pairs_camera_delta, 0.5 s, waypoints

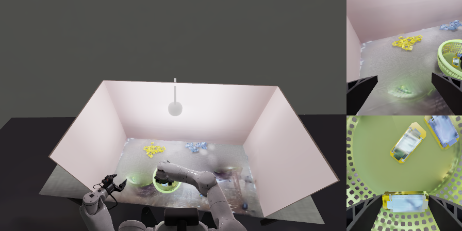R -69 542 1227, 1 70 72, 98 14 -15, 61. L -369 438 1096, 33 -18 93, 92 30 -27, 90. Camera 1322, -2 -68 -73

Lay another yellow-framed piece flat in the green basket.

R: position x=-1 y=+8 z=-7 rotation rx=-6.2 ry=+1.3 rz=+3.2 grip=-13
